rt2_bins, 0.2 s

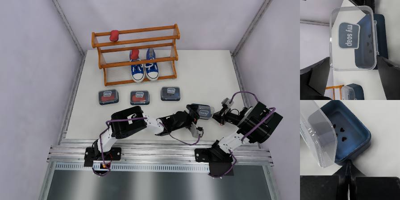R 230 -329 26, 56 72 -40, 73 -66 -17, 0. L 222 -217 81, 38 -89 -25, -44 7 -90, 84. Camera -163 29 960, 47 2 -88, 2 -100 -1

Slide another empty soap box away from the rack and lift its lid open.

0 127 126 127 127 129 130 255 121 130 128 125 100 129 66
